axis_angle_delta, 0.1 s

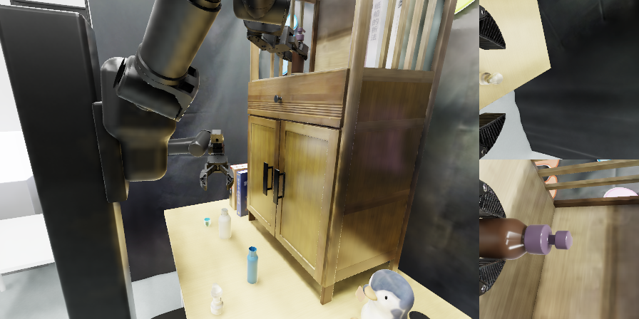R 501 -30 777, 88 41 -25, 43 -90 1, 43. L 198 -4 324, -32 -86 -40, -94 35 0, 72. Camera -26 -759 644, 37 89 -27, 92 -39 0

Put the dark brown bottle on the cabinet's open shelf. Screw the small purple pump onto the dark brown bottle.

right position: 0.1 0.1 -0.7; rotation: -0.58 0.78 0.25 0.3; gripper: 0.0
left rotation: 0.94 -0.30 0.18 0.1; gripper: 7.2
